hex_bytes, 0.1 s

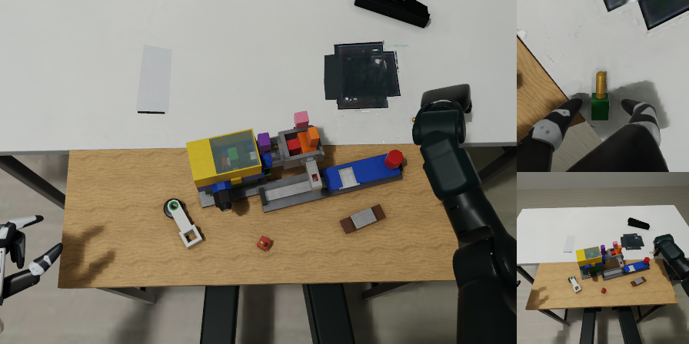R 341 998 409, 17 99 -2, 39 -5 92, 40, tips 9 66 189, 25 125 187, 7 87 132, -14 98 127, -34 112 121. L -309 788 146, 83 1 55, -46 -55 70, 42, tips 10 96 186, 0 142 196, 15 94 146, 37 102 140, 57 114 131. Camera 1017, 0 96 29, 100 0 0

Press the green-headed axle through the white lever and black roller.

80C7F58238087F97F89E1800800800800800800800800800800800800800800800800800800800800800868800800800800800800800800800800800800800800800
